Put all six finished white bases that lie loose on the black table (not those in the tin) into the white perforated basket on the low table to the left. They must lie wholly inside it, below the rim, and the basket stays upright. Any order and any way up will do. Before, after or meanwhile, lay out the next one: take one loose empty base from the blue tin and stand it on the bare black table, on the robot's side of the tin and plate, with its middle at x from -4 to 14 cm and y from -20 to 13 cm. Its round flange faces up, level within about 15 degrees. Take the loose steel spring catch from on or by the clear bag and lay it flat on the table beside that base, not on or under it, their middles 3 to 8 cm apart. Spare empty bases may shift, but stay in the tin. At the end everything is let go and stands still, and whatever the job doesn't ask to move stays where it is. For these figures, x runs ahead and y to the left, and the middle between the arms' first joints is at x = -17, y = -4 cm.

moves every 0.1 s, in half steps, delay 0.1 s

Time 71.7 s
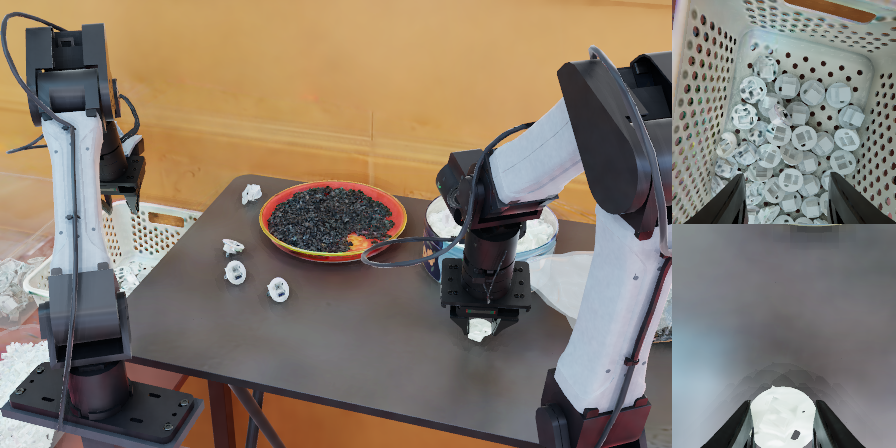C530 R544653451506595530599498488032 L409667551503596529600499494043

R501518494 L560408482512500500500
R501516494 L556420480510500501500
R501516494 L564424483512500502500
R501514494 L572432480512498502500
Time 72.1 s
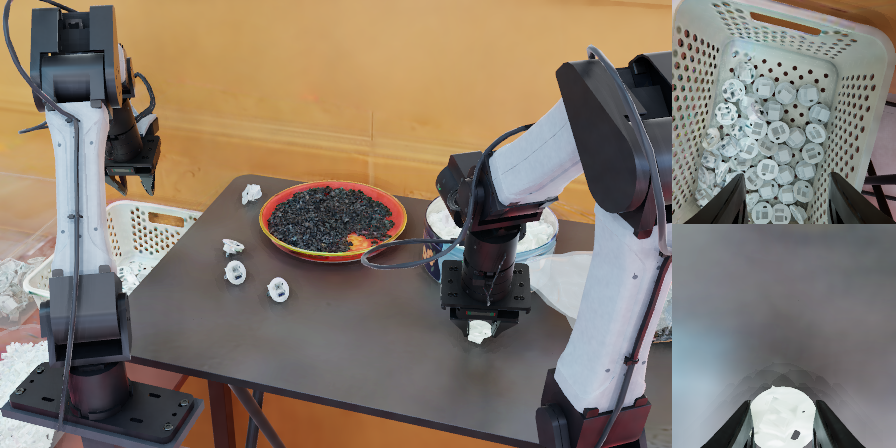C530 R544654451506595530599498488032 L418656549504595532600498493043

R501514496 L576438478510498503500
R499510496 L580446477513496504500
R500506498 L579454475513494504500
L581462469511494505500
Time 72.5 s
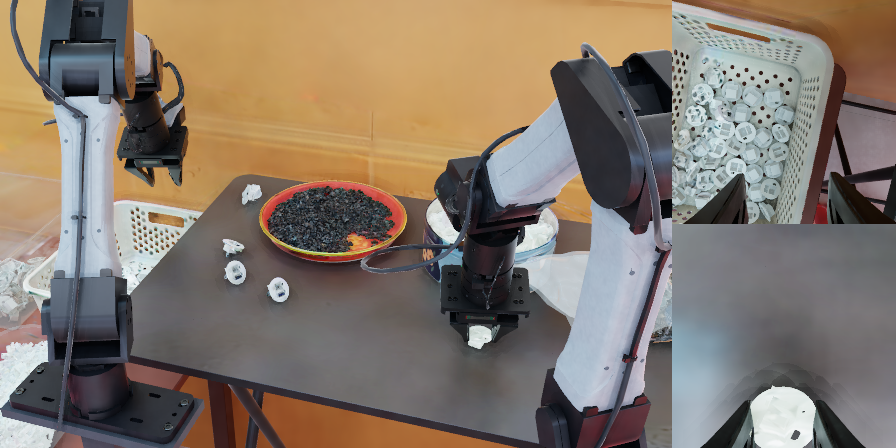C530 R544656450506596528599497488032 L430651547506593535600497492043

L557466476509494505500
L555468476511494505500
L559470476513494506500
L569470473513494506500
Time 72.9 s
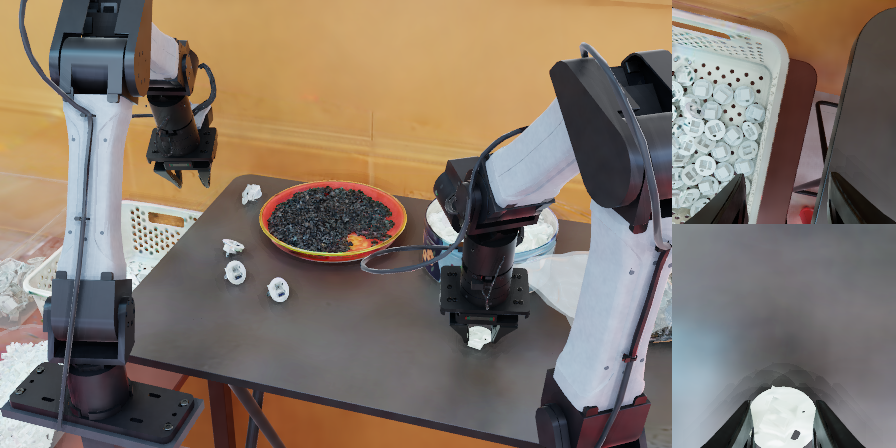C530 R544656450507596528599497488032 L443651544506592538600497493043

L560470478511496505500
L546470480511494505500
L534470481511492505500
L532470482511494505500
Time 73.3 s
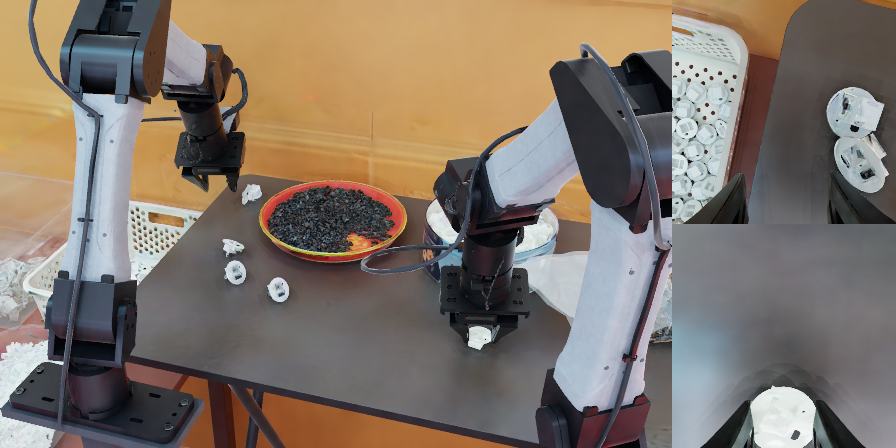C530 R544656450507596528599497488032 L454651541505592540600497493043

L532470486511496505500
L524470487511496505500
L519470487509496505500
L515468488509496505500
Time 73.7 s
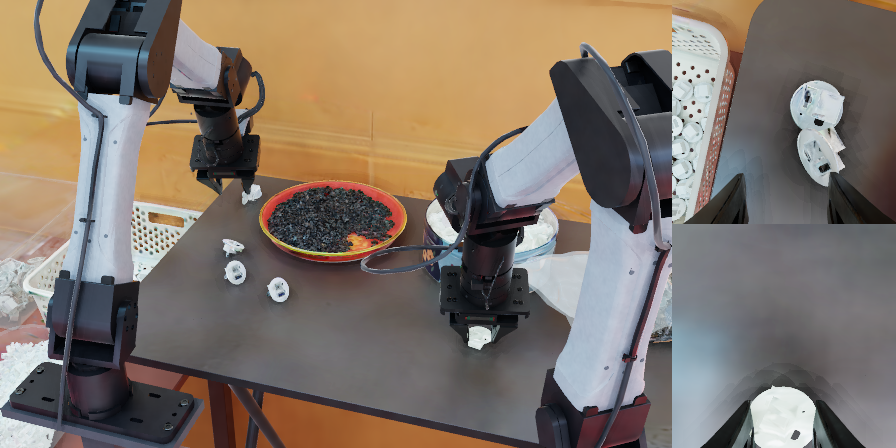C530 R544656450507596528599497488032 L459651539505591541600497494043

L515468490509496505500
L515468490511498505500
L515468488511498505500
L511468489509498505500
